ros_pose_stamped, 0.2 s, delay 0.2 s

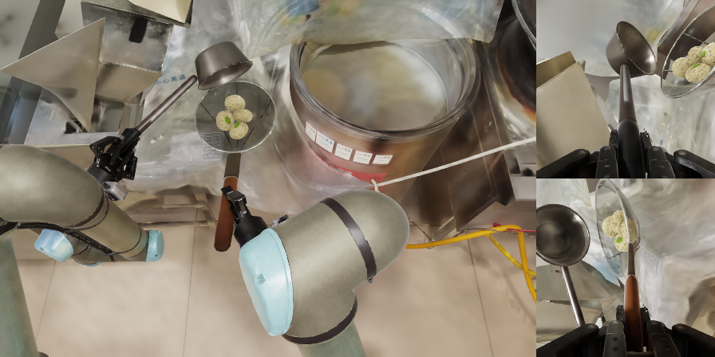R 444 103 811, 83 48 -29, -32 -2 -95, 18. L 577 345 860, 93 -37 -4, -19 -36 -91, 24. Camera 64 -17 1681, 44 3 -90, 1 -100 -2
right_pose: {position: {x: 0.4441, y: 0.1028, z: 0.8107}, orientation: {x: -0.665, y: 0.450, z: -0.262, w: 0.535}}
right_gripper: {position: 0.0179}
left_pose: {position: {x: 0.5769, y: 0.3449, z: 0.8599}, orientation: {x: -0.520, y: 0.501, z: -0.641, w: 0.258}}
left_gripper: {position: 0.0243}

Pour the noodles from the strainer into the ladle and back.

right_pose: {position: {x: 0.4574, y: 0.1050, z: 0.8026}, orientation: {x: -0.661, y: 0.446, z: -0.276, w: 0.537}}
right_gripper: {position: 0.0000}
left_pose: {position: {x: 0.5651, y: 0.3424, z: 0.8755}, orientation: {x: -0.591, y: 0.474, z: -0.615, w: 0.218}}
left_gripper: {position: 0.0000}
